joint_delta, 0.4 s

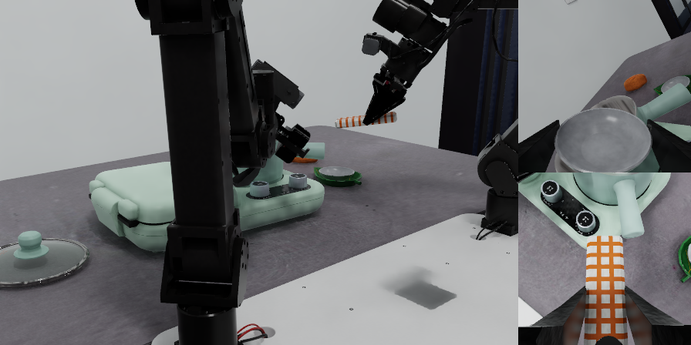R joints 31 54 55 -60 -3 -7, 198 -178 184, 41 31 -86, 62 -78 1, 33. L joints -50 87 27 60 -5 37, 284 -11 192, 69 -72 -2, -60 -56 -57, 78. Camera -440 593 361, 75 -61 -27, -63 -78 0

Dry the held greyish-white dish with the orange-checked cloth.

R425399333610508521487 L500500500500500500488
